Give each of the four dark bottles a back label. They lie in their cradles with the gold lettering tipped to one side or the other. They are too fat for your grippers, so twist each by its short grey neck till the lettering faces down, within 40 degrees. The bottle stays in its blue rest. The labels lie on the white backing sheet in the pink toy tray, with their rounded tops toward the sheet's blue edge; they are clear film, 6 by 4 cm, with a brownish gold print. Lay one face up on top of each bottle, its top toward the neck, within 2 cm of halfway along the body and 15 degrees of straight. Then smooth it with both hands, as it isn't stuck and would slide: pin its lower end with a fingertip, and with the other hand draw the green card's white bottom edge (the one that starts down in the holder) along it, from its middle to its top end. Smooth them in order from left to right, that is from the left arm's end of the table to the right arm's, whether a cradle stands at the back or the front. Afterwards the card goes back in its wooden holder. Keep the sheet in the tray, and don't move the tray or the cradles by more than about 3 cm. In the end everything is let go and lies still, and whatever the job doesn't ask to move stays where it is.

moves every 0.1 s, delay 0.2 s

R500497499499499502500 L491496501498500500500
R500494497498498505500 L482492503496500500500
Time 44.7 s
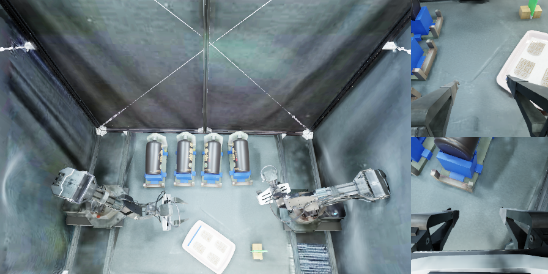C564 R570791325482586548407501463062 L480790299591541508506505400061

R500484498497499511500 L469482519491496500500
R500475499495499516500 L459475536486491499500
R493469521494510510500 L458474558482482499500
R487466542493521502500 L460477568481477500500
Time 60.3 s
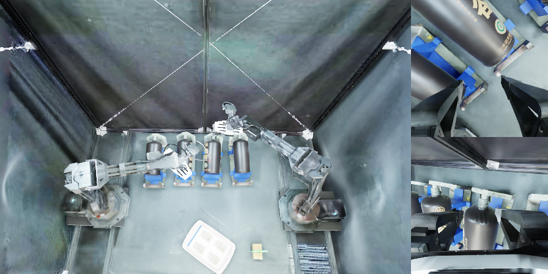C564 R513775388451585520413452490048 L471776341501597524559519422047

R501516502 L542520430492536496500
R502516501 L545517430492535494500
R503516502 L546518429492534494500
R504516501 L546518430493533493500
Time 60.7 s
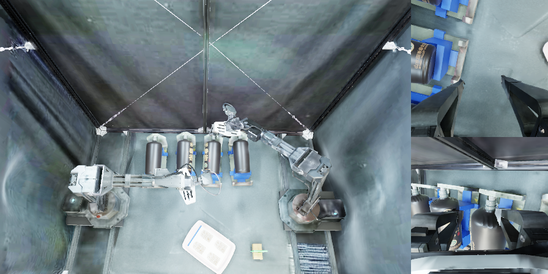C564 R511776389447582521415448492048 L482781320511599513523510403047

R503512501 L545519430493531492500
R502507502 L545519430493529492500
R501504501 L545521431494527491500
L544522431494525491500
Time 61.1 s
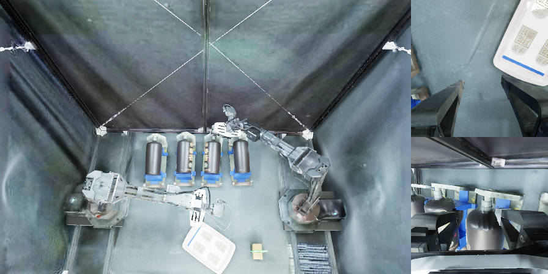C564 R512779389448583520415449493048 L498789296521598499482503402047

L542528433494523492500
L540532436495521493500
L530531454496514495500
L520529469497509497500
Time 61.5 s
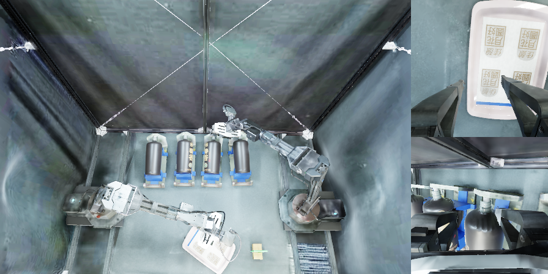C564 R512780389448583519414449493048 L513801270526595485449501414047

L512518486498504499500
L508508494
L505499497
L503496499
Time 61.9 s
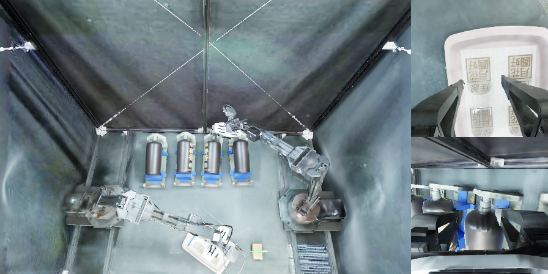C564 R512780389448583519414449493048 L517810262525595482442500418047

L504494499
L503494499
L504494499
L503494499
L503495499
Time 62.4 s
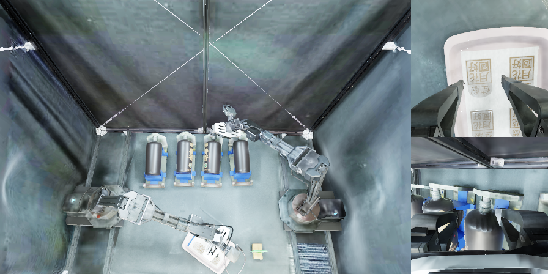C564 R512780389449584519414449493048 L517810262525595482442500418047

L502496499
L502496500
L502496501
L501497501
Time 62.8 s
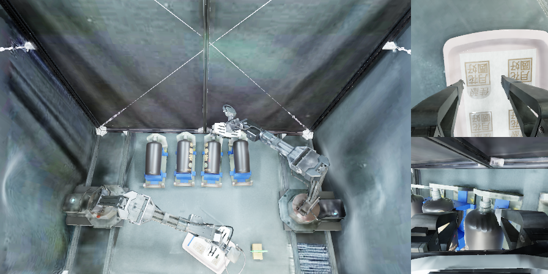C564 R512780389449584519414449493048 L518810261526595481442499418047

L501497501
L501497501
L501497501
L500498501
L500498501
L500498500
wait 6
R500504500 L499504500
R500509500 L499507500
R500516499 L499514500
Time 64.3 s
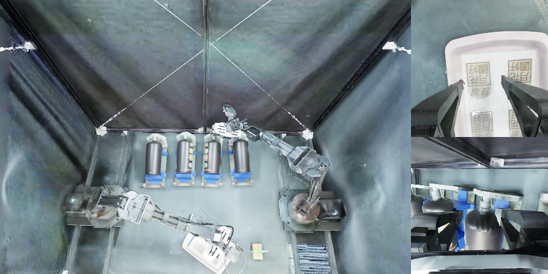C564 R512780389448583520414449493048 L518809261527594481442500418047

R501524499 L498521500
R501520498 L497525500
R501516498 L495527501
R501509498 L494526501500501503500
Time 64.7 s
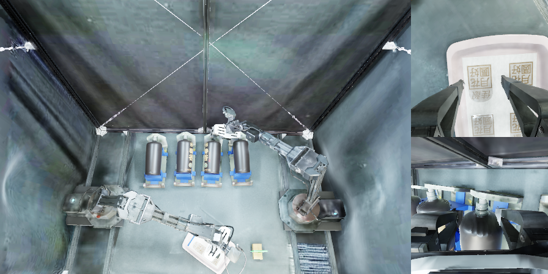C564 R512785389448583520415448493048 L519810261529594480442500418047

R500506498 L495523502500501503500
R501505498 L495520502501500503500
R500504498 L494518502501500504500
R500505498 L494516502501500503500
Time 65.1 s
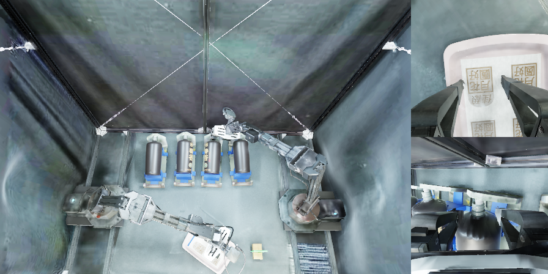C564 R512786389448583520415448493048 L519813261529593479442500419047

R500505498 L494516501501500503500
R500503498 L495515502501500503500
R500501499 L495515502501500503500
L496512501
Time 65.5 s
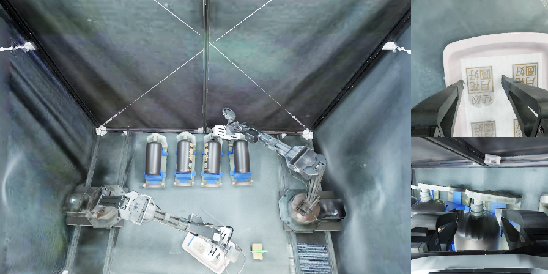C564 R512787389448583520414449493048 L519814261529594479442500419047

L497509501
R500501499500500500464 L496508500
R500500500500500500464 L496508500
R500500500500500500477 L497508500
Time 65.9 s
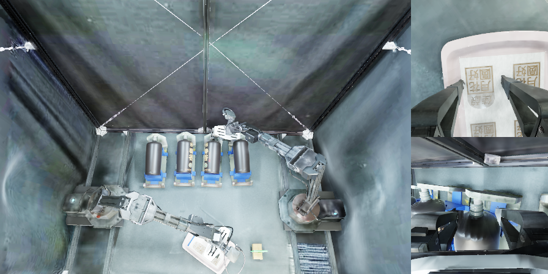C564 R512787389448583520414449494041 L519815261528594479442500419047

R501501499500500499490 L496508500
R501501499500500499490 L496508501
R501501499500500499490 L496508500
L497508500
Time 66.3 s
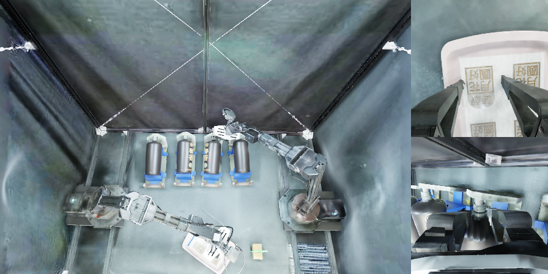C564 R511787389448583520415448493023 L519815261528594479442500419047

L497508500
L496508500
L496508500
L497508501
L496508500
L496508500
L496508500
L497508500
L497508500
L496508500
L497508500
R501501500500500496490 L497508500501500502484
R501501500500501493490 L496508500500500502484
R501501500499504481490 L497507501501500502489
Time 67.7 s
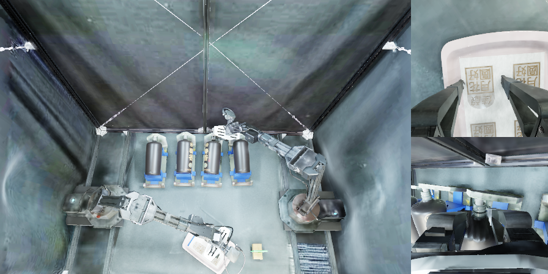C564 R511787389448583520415448494023 L519815261528594479442499419044

R501501500499506471490 L497508503
R501500501500506465490 L497508503
R501501502501506464490 L498508503
R501501501501504473490 L498504503501500501506
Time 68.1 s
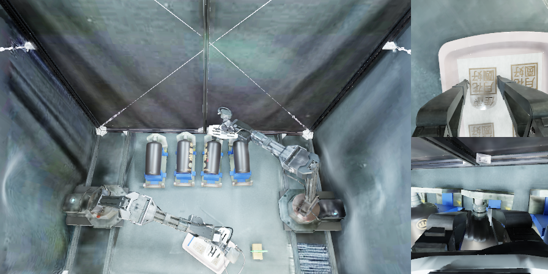C564 R512787389470593520405470500023 L519815260528594479441499419035

R502500501501503482490 L498501503
R502500501500502491490 L495483506502503500500
R502500502500501496490 L492466510503505499500
R502501502500501498526 L479451526505511498500
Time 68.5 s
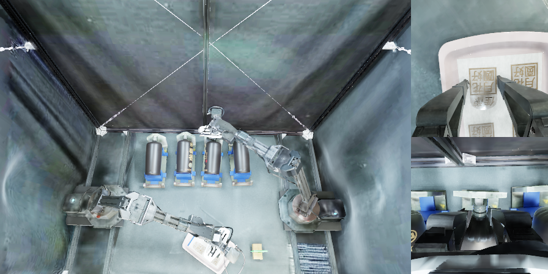C564 R512786389499598520400498504023 L518815261527594479441499419035

R501500501501501499526 L470439539506515496500
R500498501501500500518 L459444551508518498500
R499495502 L454451555509520499500
R499496501501500505500 L450460556510522501500
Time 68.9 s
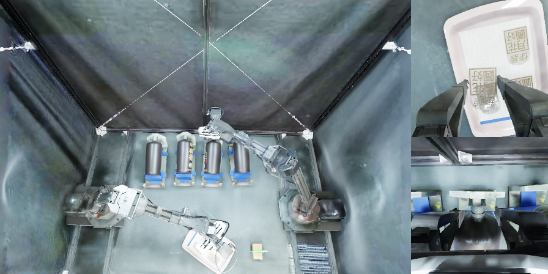C564 R512788389503598520400502505047 L508800273524596483427506432035

R499496501501499510500 L448464556509523501500
R500493500501496523500 L447468557509523501500
R502489502502493533500 L446471558509523501500
R503490504502494536500 L446473557508522502500
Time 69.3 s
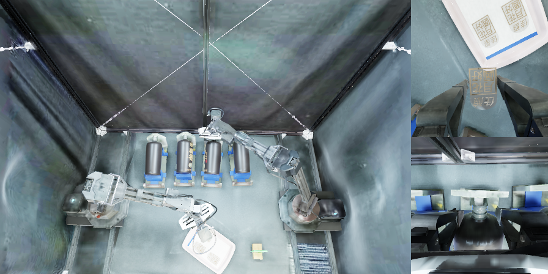C564 R512789388495598519400495503048 L493789291519597487412511454035

R502492503502496534500 L445475557507521502500
R501495501501498524500 L445477558507519502500
R500494501500500516500 L445478558506517502500
R499494500500501508500 L445481557505514503500
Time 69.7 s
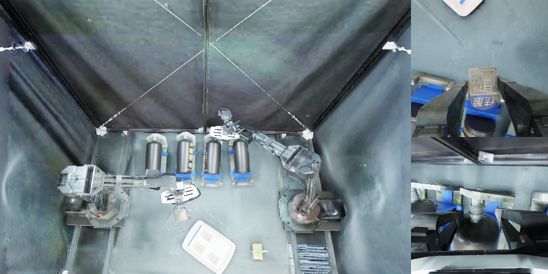C564 R512789389455587519411455493048 L472778315514599493402513486035

R499495499500501504500 L445484558505511503500
R500494500 L445487558504507504500
R500494500 L445489558503504504500
R500494500 L446498558499500507500
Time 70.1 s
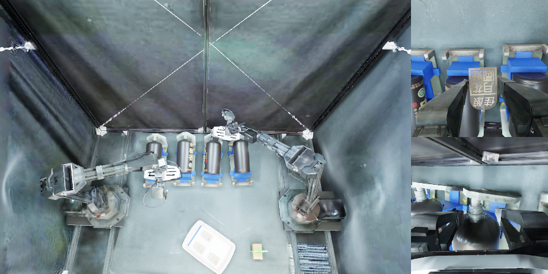C564 R512789389450584519414450494048 L456772334512599498401512502035

R501495501 L448505558497497508500
R501497501 L464515542494497509500
L480521528492499509500
L494516513494501507500
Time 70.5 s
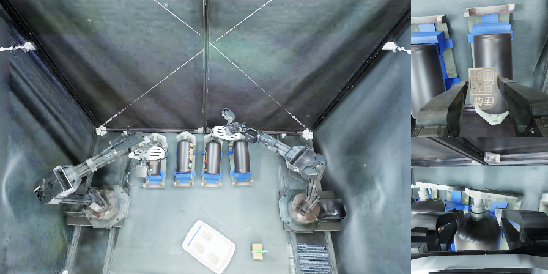C564 R512787389449584519414449493048 L438771355505600498400505503035

L499509506496501504500
R500501500500500500464 L502503503
R500501500500500500464 L502501502
R500500500500500500478 L502500501
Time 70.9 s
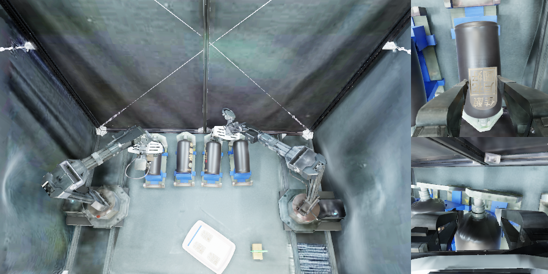C564 R512787389449584519414449493035 L434776359498600492400498503035

R501502499500500499489 L502500501
R501502499499500500489 L502500501
R500502500499500500489
R501502500
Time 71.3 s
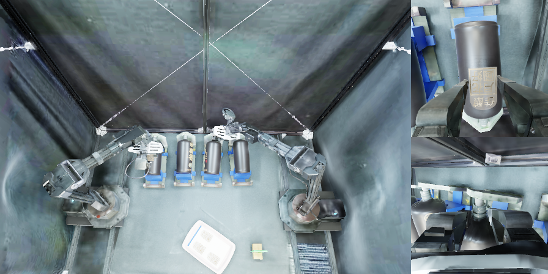C564 R512787389448583520415449493023 L434776360498600492400498503035

R501502500
R501502500
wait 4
R501502500
hold
R501501500500501496490 L500501501
R501501500500502493490 L500502500
R499501500500503481490 L499507500
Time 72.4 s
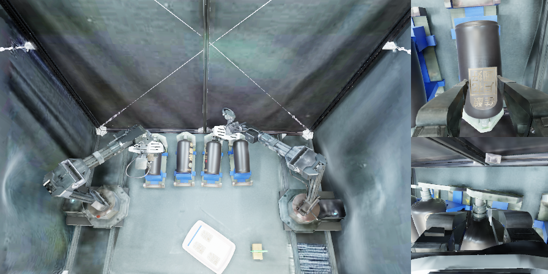C564 R512787389449583519414449494023 L435776360497600491400498503035

R497501500500505471490 L497511500
R498500500501505466490 L497516501
R499500501501505465490 L496519501
R498499501501504474490 L496517500
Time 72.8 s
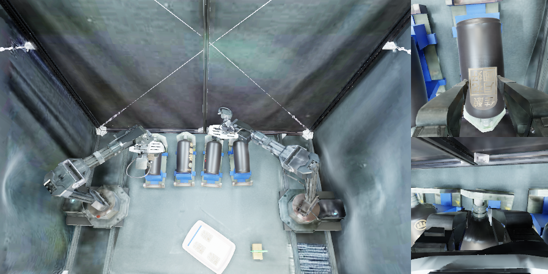C564 R513787389476595519403475502024 L435778361498600492400499504035

R497498500502502482490 L496514499
R497499500502500491490 L496509498
R498499500502499496490 L496506497
R497499500501499499526 L496505497
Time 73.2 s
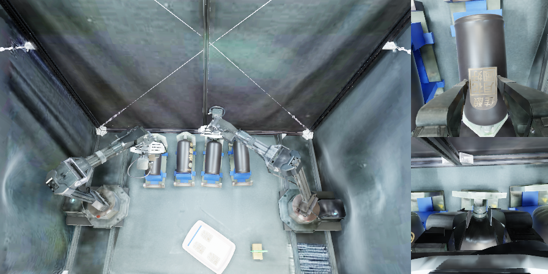C564 R513787389500598519400499506023 L435782362499600492400499504035

R497499500501499499526 L496505497
R496497500502499500518 L495505496
R495496501 L497503497
R495496500 L498502498
